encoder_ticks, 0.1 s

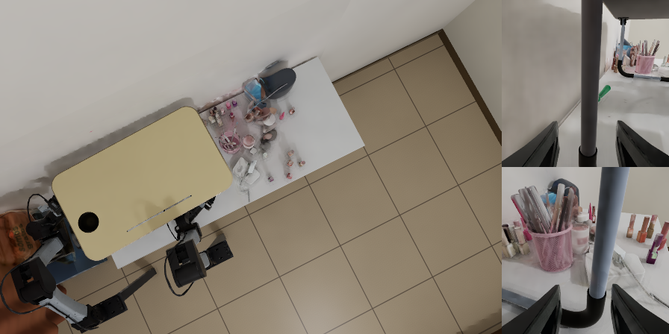R joints -4 92 11 66 62 13, 264 -418 105, 39 -91 -12, -92 -40 1, 43. L joints -2 134 65 75 66 -7, 484 84 114, 38 -92 4, -92 -38 3, 49. Camera 161 -524 1466, 8 -5 -100, -44 -90 1
2002,3096,2172,2801,2748,2192,43,2029,3567,2782,2902,2796,1966,49

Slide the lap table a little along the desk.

1998,3086,2163,2831,2773,2189,44,2026,3561,2791,2896,2796,1976,50
